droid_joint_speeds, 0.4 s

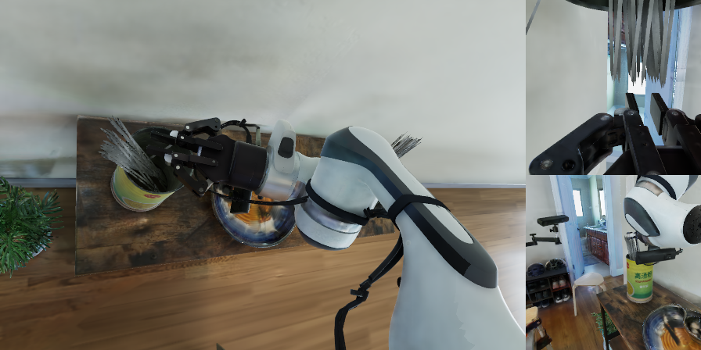R joints -17 16 3 -121 84 101 -136, 607 97 305, 30 93 -21, -95 30 0, 19. Camera 447 197 769, 20 -51 -84, -12 -86 49

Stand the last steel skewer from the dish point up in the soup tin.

[-0.09, -0.06, -0.05, -0.01, -0.09, -0.10, 0.03, 0.60]
